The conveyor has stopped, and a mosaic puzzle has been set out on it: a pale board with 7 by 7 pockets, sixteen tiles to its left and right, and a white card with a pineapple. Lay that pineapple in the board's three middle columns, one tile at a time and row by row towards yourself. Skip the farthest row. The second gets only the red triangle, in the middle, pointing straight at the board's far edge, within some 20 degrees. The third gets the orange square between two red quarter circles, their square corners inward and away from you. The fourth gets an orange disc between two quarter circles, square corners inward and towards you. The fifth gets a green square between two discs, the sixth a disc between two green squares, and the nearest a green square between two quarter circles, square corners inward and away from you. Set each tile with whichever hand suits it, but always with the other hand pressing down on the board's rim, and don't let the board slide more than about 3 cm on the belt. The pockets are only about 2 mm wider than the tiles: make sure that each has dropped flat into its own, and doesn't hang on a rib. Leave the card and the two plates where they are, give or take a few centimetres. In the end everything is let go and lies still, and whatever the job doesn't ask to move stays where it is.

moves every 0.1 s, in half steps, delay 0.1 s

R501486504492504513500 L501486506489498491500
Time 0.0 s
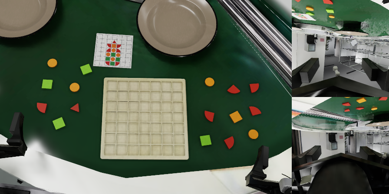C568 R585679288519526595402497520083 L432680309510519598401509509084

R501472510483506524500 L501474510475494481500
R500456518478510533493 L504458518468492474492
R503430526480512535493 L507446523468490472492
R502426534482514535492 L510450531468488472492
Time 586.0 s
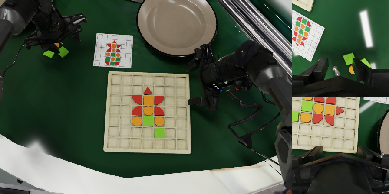C568 R542707339455588511498486599076 L460707367517598508410519461046

R483506494486506514500 L461480527509528521500
R483498492489502511500 L470478518508518513500
R483490494491502511500 L474476516508514513500
R483484492493502511500 L476476515508512511500
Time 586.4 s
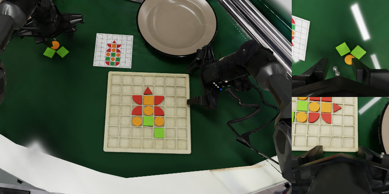C568 R542710340453588509501490599076 L455708370511599508404512476043

R485484492493502511500 L474476518508512513500
R485484490493502511500 L474476518508514513500
R485484490493502511500 L474474518508512513500
R485484490493502511500 L474474518508512511500
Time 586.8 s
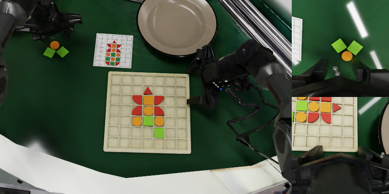C568 R542710340453588509501490600076 L453709372507599508402508482043

R485484490493502511500 L478474515507510509500
R485484490493502511500 L481474511507506507500
R487486494495502509500 L485472508507502505500
R492488497497502506500 L487470506507500505500
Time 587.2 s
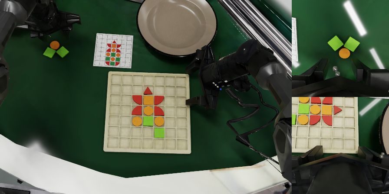C568 R541710339451587508502492600076 L452709373505600508401506487043

R494490499 L487472506507500505500
R496492501 L487472506507500505500
R496492501 L489472506507500505500
R498492500 L489472506506500503500
R498492500 L489472506506500503500
R496492501 L489470508506500503500
R496494501 L489472508507500505500
R496494501 L489472506507500505500
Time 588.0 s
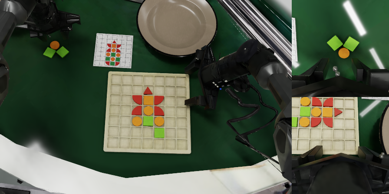C568 R540709339450586507503493600076 L452709373505600508401506488043

R496492501 L489472506507500505500
R496494501 L489472506506500503500
R496494501 L489472506506500503500
R496494499 L489472506506500503500
R496494499 L489472506507500505500
R496494501 L489472506507500505500
R498494500 L491472505506500503500
R496494499 L491474505506500503500
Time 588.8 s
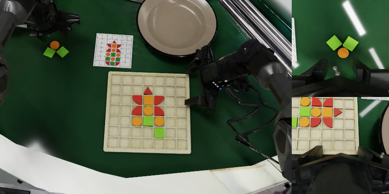C568 R540709339450586507503493600076 L451709373504600508401505488043

R496494499 L493474505506500503500
R498494500 L493472505506500503500
R498494500 L493474505506500501500
R496494499 L493474505506500501500
R496494499 L493472507506500501500
R496494499 L493474505506500503500
R496494501 L493474505506500503500
R496494499 L495474505506500503500
R498494498 L495474505506500501500
R498494498 L495474505506500501500
R498494498 L495474505506500503500
R498494498 L493474505506500503500
R498504500498498500500 L491488505503500504492
R498516500496500501500 L491502505501498504492
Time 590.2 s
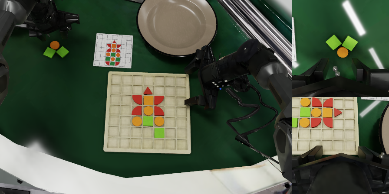C568 R540709339449586507503493600076 L451709374504600508401505488041

R498526502496500499500 L489514506499498504492
R498536502494500499500 L489522506497498504495
R498536498492500499500 L489518508
R499534496492500499500 L491510507499500504500
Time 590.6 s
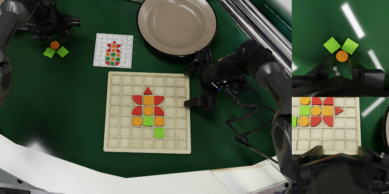C568 R540712339449586504503497600076 L451714373503600504401504487032

R499526494 L491506505
R499520494 L490504503499500504500
R499522494496500499500 L490502503
R499524494 L490502499
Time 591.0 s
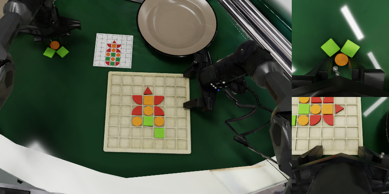C568 R540714339449586503503498600076 L451717373503600502401503487031

R501528490494498497500 L492500499
R500534488492498497500 L492500497
R500532488492498497500 L491500493499500504500
R500532488494498497500 L492500489
R500532488494498497500 L492500489
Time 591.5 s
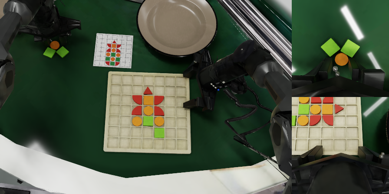C568 R540714339449586503503498600076 L451717373503600502401503487031

R500532488494498497500 L491500491
R500532488494498497500 L491500491
R500532488494498497500 L491500491
R500532488494498497500 L491500491
R500530488494498497500 L491500491
R500530488494498497500 L491500491
R500530488494500497500 L491500491
R500530488494500497500 L491500491
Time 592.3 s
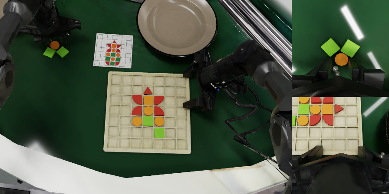C568 R540714339449586503503498600076 L451717373503600502401503487031

R500530488494500497500 L491500493
R500530488494500497500 L493500495
R500530488494500497500 L493500495
R500530488494500497500 L493500495
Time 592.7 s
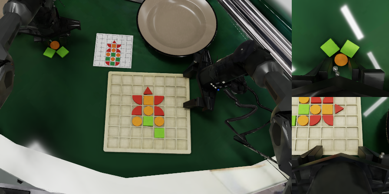C568 R540714339449586503503498600076 L450717373502600503401503487031

R501530490494500497500 L493500495
R502530488494500497500 L493500495
R503530490494500497500 L496500497
R501530490494500497500 L496500499
R500530488494498497500
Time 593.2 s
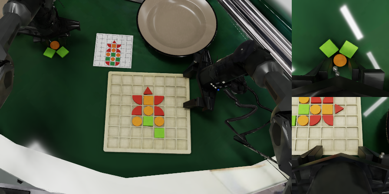C568 R540714339449586503503498600076 L450717373502600502401502487031

R500530488494498497500
R500530488494500497500
R500530488494500497500 L496502499498500500508
R500530488494498497500 L496504501498500500508
R500530488494500497500 L498508498
R500530488494500497500 L502512498496500499500
R500530488494500497500 L501514494496500499473
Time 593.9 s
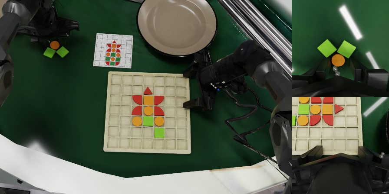C568 R540714339449586503503498600076 L449717373501600502401501487039

R501530490494500497500 L501516492496500499473
R501530490494500497500 L501518492496500501486
R503530490494500497500 L499518492494500501489
R500530488494500497500 L499522490494500501489
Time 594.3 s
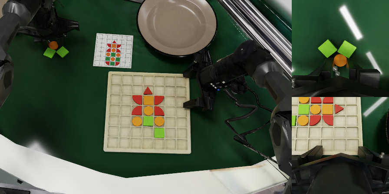C568 R540714339449586503503498600076 L449717373501600502401501487023

R500530488494500497500 L498526488492500501489
R500530488494498497500 L498526488492500501490
R500530488494500497500 L499524490492500501490
R501530490494500497500 L499524490492500501490
R502530488494500497500 L498524488492500501490
R500530488494500497500 L498524488492500501490
R500530488494500497500 L499524490492500501490
R500530488494500497500 L498524488492500501490
R501530490494500497500 L501524490492500501490
R503530490494500497500 L499524490492500501490
R500530488494500497500 L498524488492500501490
R500530488494500497500 L498524488492500501490
R500530488494500497500 L499524490492500501490
R500530488494500497500 L499524490492500501490
R502532488492500497500 L499496494500500500490
R502536486492500497500 L500470500506500499490
R502534486492500497500 L500462498508500499490
R500534486492498497500 L503454504510500497490
R500534486492498497500 L528450498510516497490
R500534486492498497500 L551452489510532497490
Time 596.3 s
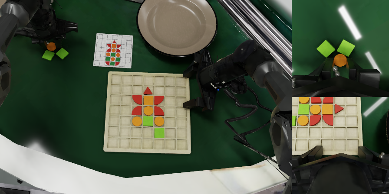C568 R540714339449586503503499600076 L448715371500600502401500487023

R500534486492500497500 L568460479506546499490
R500534486492500497500 L577466474506550499490
R500534486492500497500 L557472486506536497490
R500534486492498497500 L551476487506532497490
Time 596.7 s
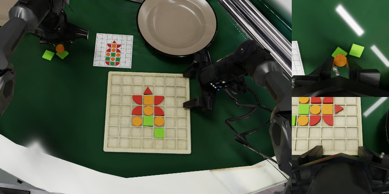C568 R540714339449586503503499600076 L457711366500600503400500510023

R502534486492500497500 L549478489506530497490
R500534486492500497500 L549478489503530496490
R500534486492498497500 L542478496505522495490
R500534486492498497500 L536480497505518495490
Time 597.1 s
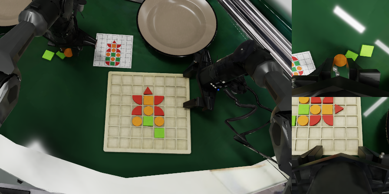C568 R540714339449586503503499600076 L462711363500600502403499526023

R500534486492500497500 L534480498505516495490
R500534486492500497500 L534482498503516496490
R502534486492500497500 L534482498505516495490
R502534486492500497500 L532482498505514495490
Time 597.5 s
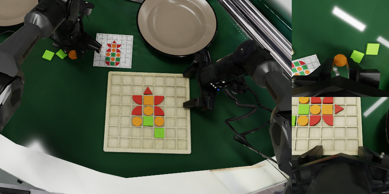C568 R540714339449586503503499600076 L465711362500600502406499534023

R500534486492500497500 L532482498503514496490
R500534486492500497500 L532482500505514495490
R500534486492500497500 L529482502505512495490
R500534486492500497500 L523482505505508493490
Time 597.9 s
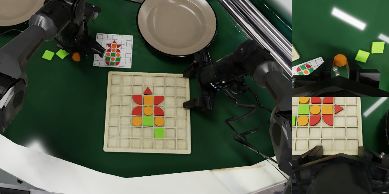C568 R540714339449586503503499600076 L468711360500600502409499541023

R500534486492498497500 L517482506505504493490
R500534486492500497500 L515482508505502493490
R500534486492500497500 L515482508505500493490
R502534486492500497500 L515482508505500493490
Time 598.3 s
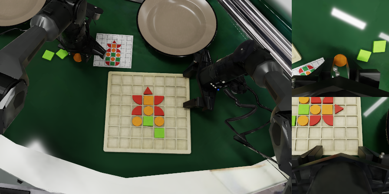C568 R540714339449586503503499600076 L468711360499600502410499543023

R502534486492500497500 L515482508505500493490
R500534486492500497500 L515482508505500493490
R500534486492500497500 L515482508505500493490
R502534486492500497500 L515482508505500495490
R500534486492500497500 L513486506503500496490
R500534486492500497500 L511490505
R502534486492500497500 L506494503
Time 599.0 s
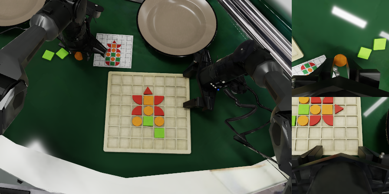C568 R540714339449586503503499600076 L469709361501600503410500543023

R502534486492500497500 L506494503
R502534486492500497500 L506496501
R500534486492500497500 L506496501
R500534486492500497500 L506496501
R500534486492500497500 L506496501
R502534486492500497500 L506496501
R500534486492500497500 L504496501
R500534486492500497500 L504498499
R502534486492500497500 L504498499
R502534486492500497500
R500534486492500497500
R500534486492500497500
R500534486492500497500
R500534486492500497500
R502534486492500497500
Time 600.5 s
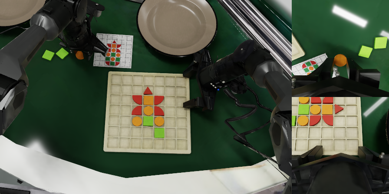C568 R540714339449586503503499600076 L470709361502600503410500543023

R502534486492500497500
R500534486492498497500
R500534486492500497500
R500534486492500497500 L519496479508504501490
R502534484492500497500 L539494457514506502490
R502534486492500497500 L548494449517506504490
R500534486492498497500 L552496451522508501490
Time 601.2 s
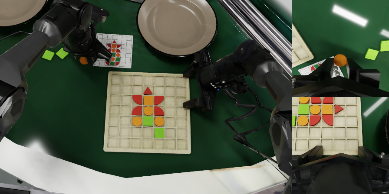C568 R540714339449586503503499600076 L474707355502600505410499544023

R500534486492500497500 L550498451524510501490
R502534486492500497500 L547500455524510499490
R502534486492500497500 L549500455524510497490
R500534486492498497500 L550500453523512493490
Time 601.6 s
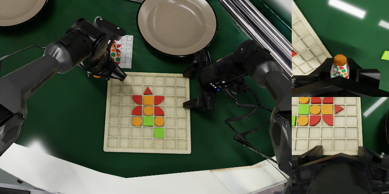C568 R540714339449586503503499600076 L483706345502599516413494549023

R500534486492498497500 L549502457523512493490
R500534486492500497500 L551504457523514491490
R500534486492500497500 L554506454522516487490
R502534484492500497500 L551506459520516487490
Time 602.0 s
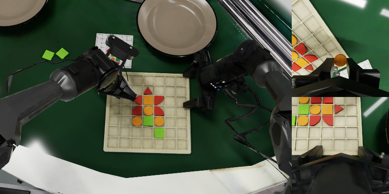C568 R540714339449586503503499600076 L491705336508596526416492554023

R502534486492500497500 L555506458520516485490
R502534486492500497500 L561508456518518483490
R500534484492500497500 L557508458516518482490
R500534484492500497500 L559510456513518480490
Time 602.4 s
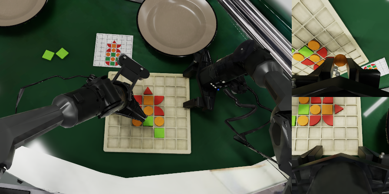C568 R540714339449586503503499600076 L499705326517593533420494560023

R502534486492500497500 L562510453513518478490
R502534486492500497500 L561510456511518478490
R502534486492500497500 L559508460509518479490
R500534486492500497500 L554508465507516479490
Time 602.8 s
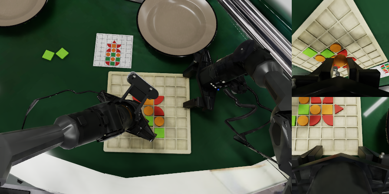C568 R540714339449586503503499600076 L507706317529589535425498566023

R502534486492500497500 L548508469506514481490
R502534486492500497500 L543508474504514483490
R500534484492500497500 L538506479504512485490
R500534486492500497500 L532506486503512490490
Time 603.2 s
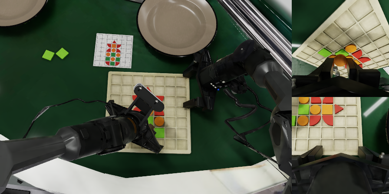C568 R540714339449586503503499600076 L513707312537586535428503570023

R502534486492500497500 L523512493503508496490
R502534486492500497500 L518518498502506500490
R500534486492500497500 L516524500500506502490
R500534486492500497500 L514528502501506506490
